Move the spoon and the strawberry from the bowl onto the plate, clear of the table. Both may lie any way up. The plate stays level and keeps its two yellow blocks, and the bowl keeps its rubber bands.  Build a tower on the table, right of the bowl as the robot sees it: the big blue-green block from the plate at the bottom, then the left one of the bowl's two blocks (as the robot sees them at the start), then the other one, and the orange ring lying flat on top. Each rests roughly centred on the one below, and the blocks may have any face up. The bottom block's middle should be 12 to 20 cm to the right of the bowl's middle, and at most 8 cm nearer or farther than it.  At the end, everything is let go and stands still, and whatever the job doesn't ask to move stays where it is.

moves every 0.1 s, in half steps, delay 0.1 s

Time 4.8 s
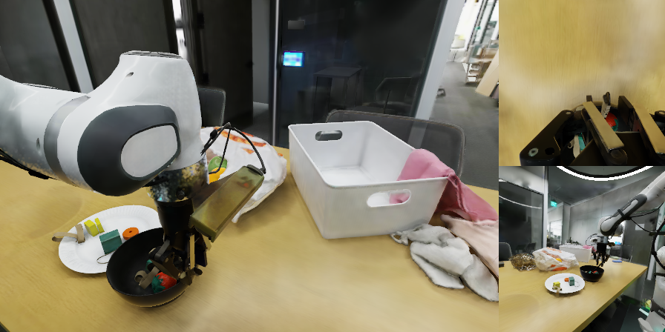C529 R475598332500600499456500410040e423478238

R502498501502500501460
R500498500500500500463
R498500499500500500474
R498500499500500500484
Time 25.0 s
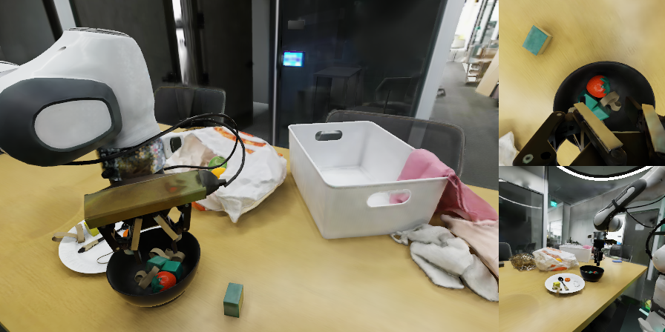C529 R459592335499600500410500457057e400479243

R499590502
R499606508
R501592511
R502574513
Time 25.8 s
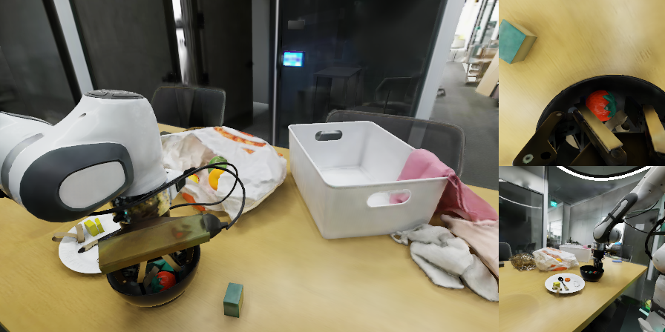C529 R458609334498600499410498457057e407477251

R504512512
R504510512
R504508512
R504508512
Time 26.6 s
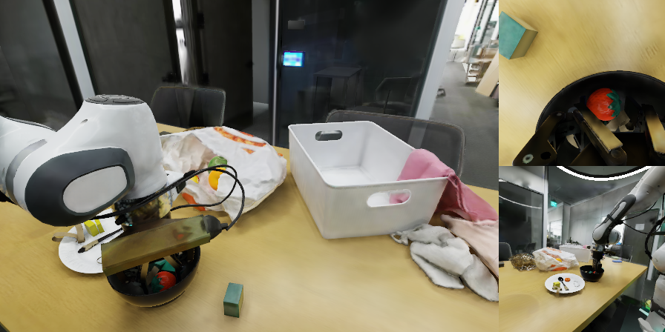C529 R458611336499600500410499457057e409477253

R504498501
R504496501
R502496501
R502496501
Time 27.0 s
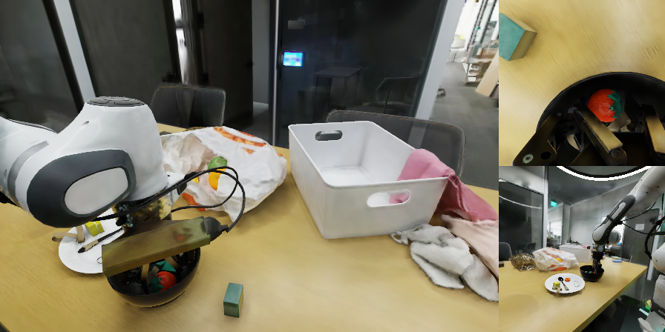C529 R458611335499600500409499458057e409477253

hold
hold
hold
hold
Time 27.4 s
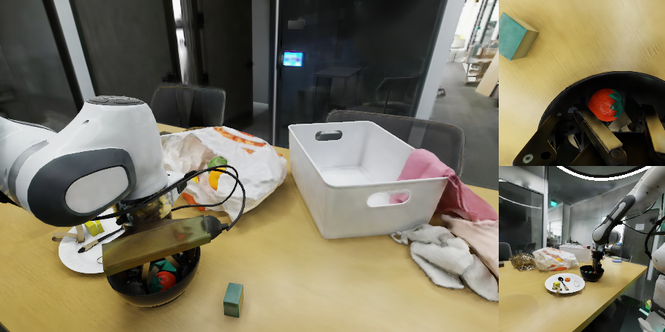C529 R458611336500600500410500457057e409477253

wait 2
R499500497498502499460
R499500497498502499460
R499500497498500499460
R499500497500500500460
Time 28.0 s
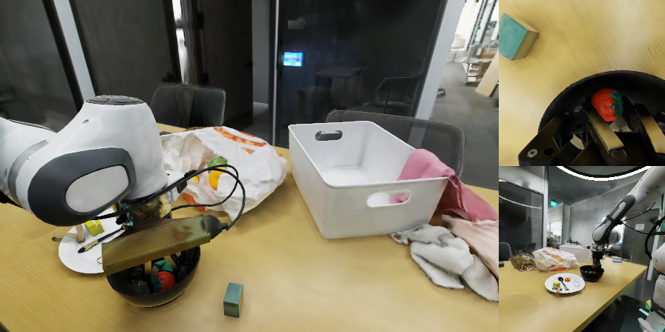C529 R459611336500600500409500458041e409477253

R499500497500500500461
R499500497500500500461
R499500497500500500461
hold
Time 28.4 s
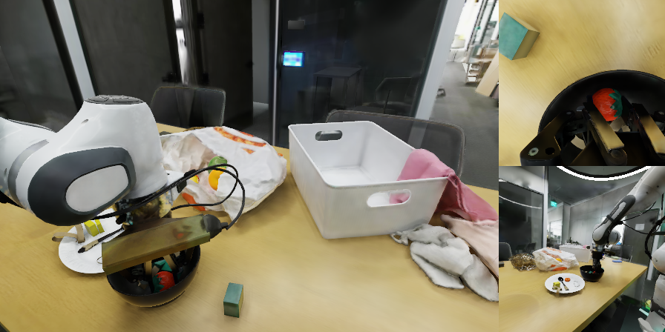C529 R459611336500600500409500458039e408477253

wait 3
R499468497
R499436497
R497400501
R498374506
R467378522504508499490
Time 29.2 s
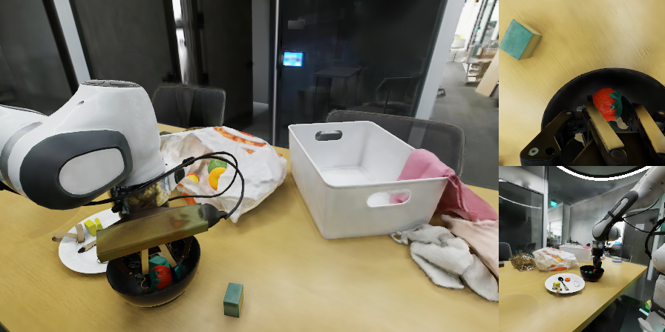C529 R458604335500600498409499458039e405478249

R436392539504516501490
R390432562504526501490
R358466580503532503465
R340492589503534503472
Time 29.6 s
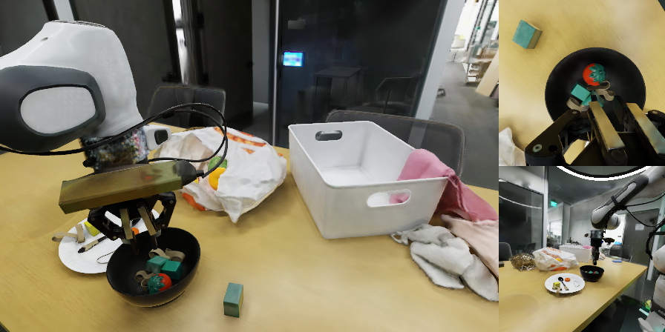C529 R450589340502600499406501466025e398479242

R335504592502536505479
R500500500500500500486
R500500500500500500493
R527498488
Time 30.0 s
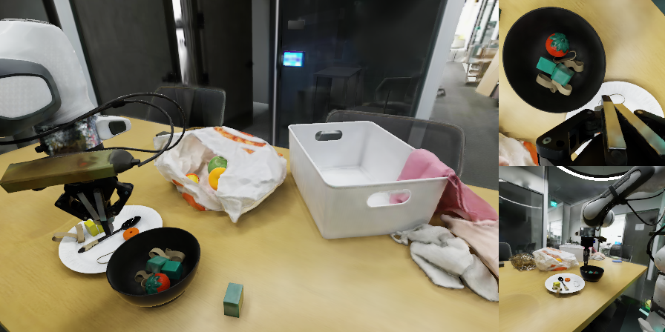C529 R434589348504600499403504477000e395480242

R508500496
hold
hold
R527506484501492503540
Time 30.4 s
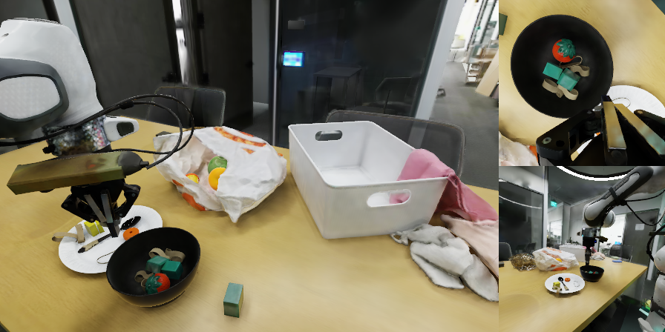C529 R436589347504600499403504478000e396480242

R556512466502488505540
R590518448502486505540
R614522438504484506540
R605520445506486506533
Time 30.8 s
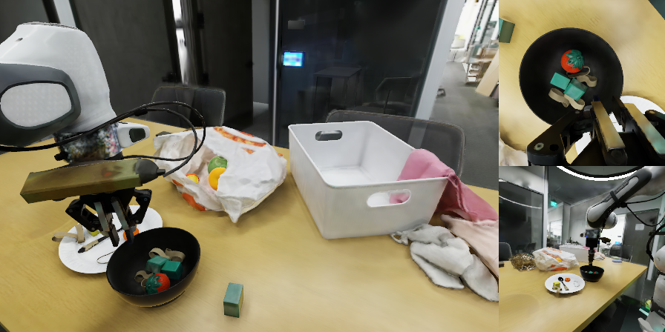C529 R443591342502600497403501475028e397480242

R587518456507488504523
R552512478508490503513
R528508493506492500500
R512504502505492498500
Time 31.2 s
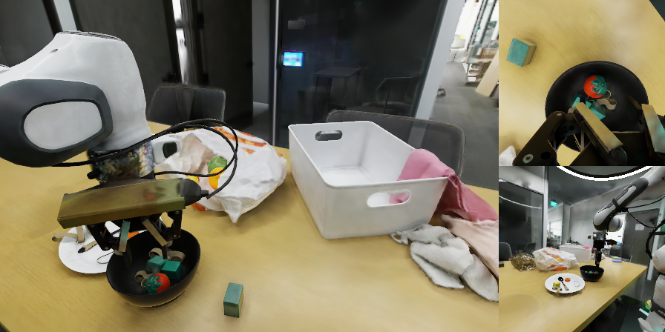C529 R455593334498600498404498472057e399479242

R508504507505494498500
R508502507505494498500
R506502506505494498500
R505504504505496498500
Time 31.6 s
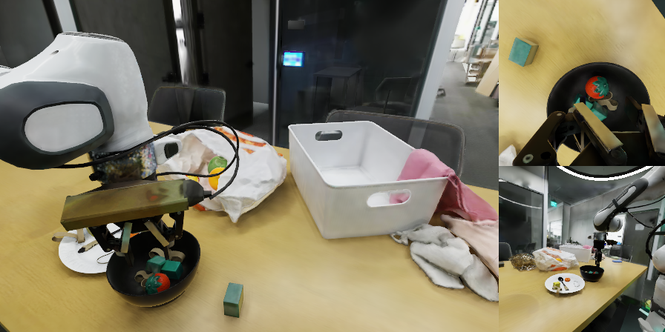C529 R456593334499600499405499470057e399479242

R503502503
hold
hold
hold
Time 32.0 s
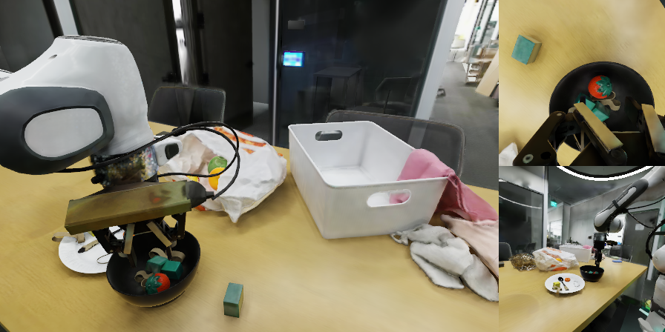C529 R457594335500600501405500469057e399479242

hold
hold
hold
hold
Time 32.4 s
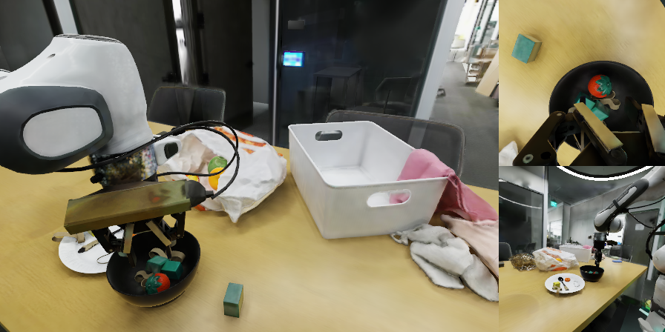C529 R456593335500600501405500469057e399479241

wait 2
R499530497497502501500
R497560497497506501500
R497582497497506501500
R496596501497504501500
R494584506
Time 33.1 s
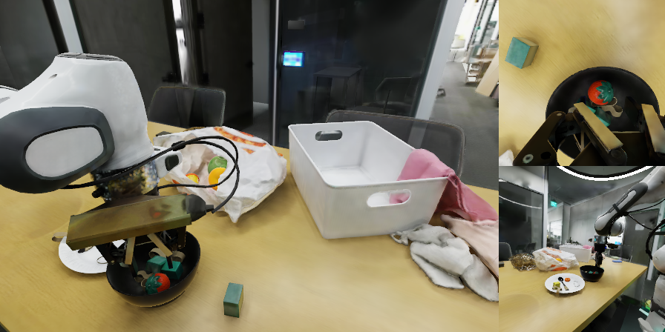C529 R457599333500600501405501469057e400479243

R495568509497504501500
R496546511497506501500
R498532512497506501500
R499520510497506501500
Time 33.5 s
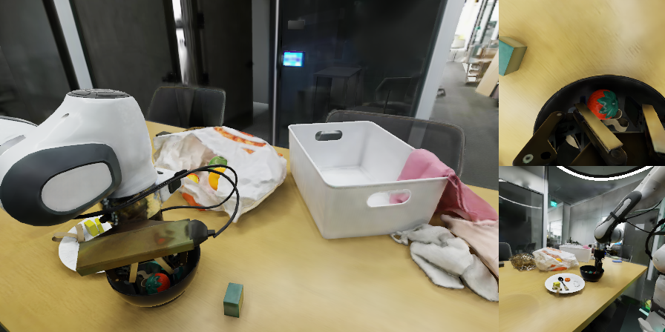C529 R456608333500600501405500469057e404478248

R499514508
R499510508
R499510508
R499508508
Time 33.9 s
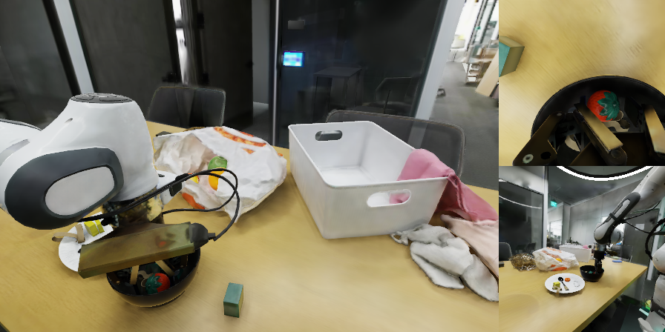C529 R456610333499600501405500469056e405477249

R501508509
R504506508
R504502506
R505498504
